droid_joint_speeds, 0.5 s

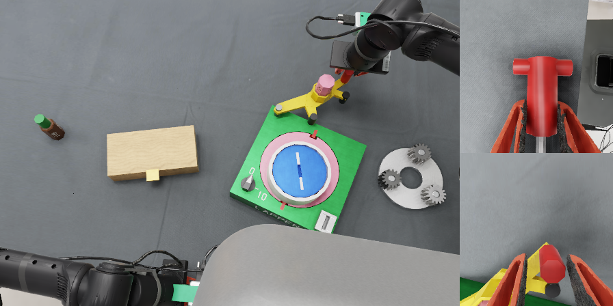R joints 31 166 -110 -21 -78 61, 591 -117 112, 23 -1 -97, -2 -100 1, 33. L joints 21 126 -29 67 68 -7, 121 139 18, 3 -47 -88, -100 -7 0, 22. Camera 160 73 787, 31 4 -95, 13 -99 0

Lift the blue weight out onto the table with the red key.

[0.19, -0.58, 1.08, 0.29, 0.36, -0.10, 0.60, -0.19, -0.08, 0.17, 0.20, -0.19, -0.16, 0.92]
